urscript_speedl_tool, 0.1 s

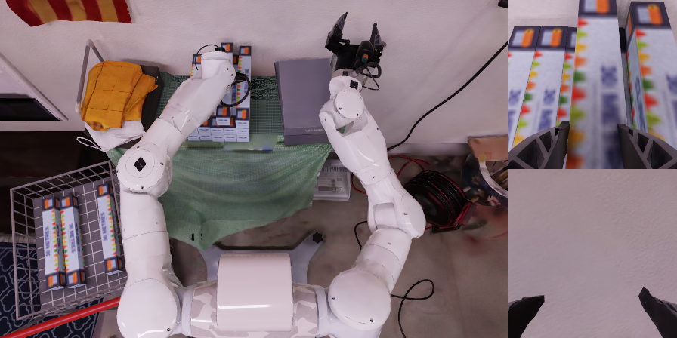R 272 644 671, 25 -16 95, 94 29 -20, 88. L -97 883 679, 0 83 56, 100 0 0, 37. Camera 1024, 0 93 38, 100 0 0

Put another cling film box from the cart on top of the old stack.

speedl(in_tool([0.000, 0.000, 0.000, 0.00, 0.00, 0.00]), a=5) # right
rq_move(1) # right
speedl(in_tool([-0.011, 0.006, 0.024, 0.00, 0.00, 0.00]), a=5) # left
rq_move(255) # left
